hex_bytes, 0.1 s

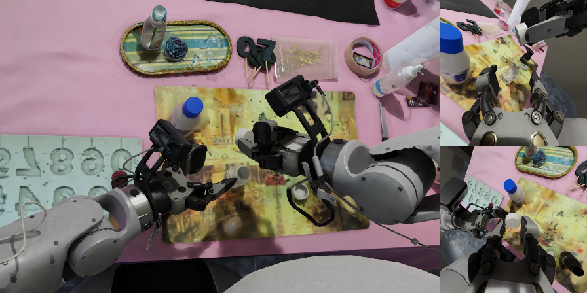R 243 670 180, -57 73 38, 78 32 54, 32. L 205 729 140, 86 18 47, 49 -54 -69, 64. Camera 849, 27 93 23, 96 -28 0

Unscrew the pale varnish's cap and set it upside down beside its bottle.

87B8057FA8F5912713D348C281B7EA7C6811678825
